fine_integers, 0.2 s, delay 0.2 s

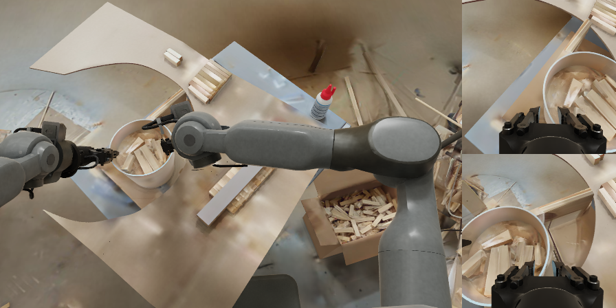R 566 158 144, 42 32 -85, 41 -90 -13, 30. L 548 323 145, 48 -23 -85, -23 -96 14, 31. Camera 116 24 961, 45 -3 -89, -6 -100 0
56623,15829,14387,-27566,-5484,-7192,3038,54816,32334,14451,28331,-2767,7688,3119

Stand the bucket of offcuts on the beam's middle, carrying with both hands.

56600,16041,14305,-27510,-5512,-7157,0,54845,32270,14392,28391,-2793,7676,0
